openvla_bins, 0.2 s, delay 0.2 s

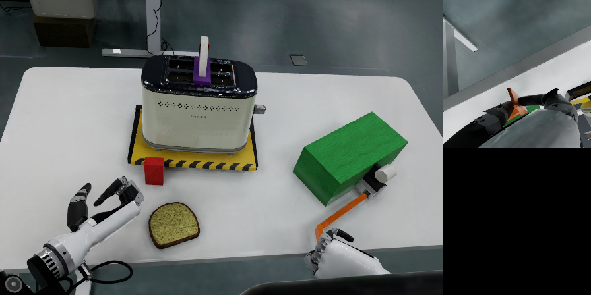R 192 204 716, -16 -6 98, -87 -45 -17, 2, tips 15 137 180, 21 163 202, 3 129 154, -17 138 147, -37 148 142. L -206 59 655, -25 -65 72, 97 -13 23, 51, tips -29 95 198, -32 179 206, -4 124 152, 14 136 145, 32 148 139. Camera 690, 12 -63 -77

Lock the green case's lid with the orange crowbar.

129 124 130 127 130 127 0 128 128 128 128 128 128 128 128 128 128 128 128 128 128 128 128 128 128 128 128 128 149 128 128 128 128 128 128 128 128 128 128 128 128 128 128 128
